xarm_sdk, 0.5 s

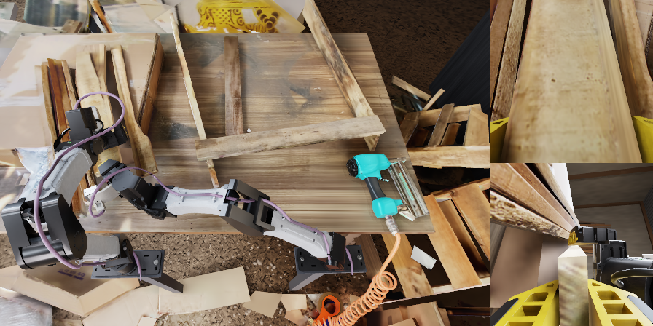R 247 361 184, 64 77 -10, 10 5 99, 19. L 370 406 170, 67 28 -69, 37 -93 0, 94. Camera -162 -50 903, 50 0 -87, -2 -100 -1
right.set_servo_cartesian([246.8, 361.4, 183.8, 96.0, -2.6, 140.0])
right.set_gripper_position(171)
left.set_servo_cartesian([370.0, 405.9, 170.1, -179.6, -46.5, 21.7])
left.set_gripper_position(845)

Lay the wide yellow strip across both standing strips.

right.set_servo_cartesian([249.4, 360.8, 181.5, 96.1, -2.3, 140.0])
right.set_gripper_position(0)
left.set_servo_cartesian([370.4, 406.3, 170.6, -179.4, -46.5, 21.5])
left.set_gripper_position(466)
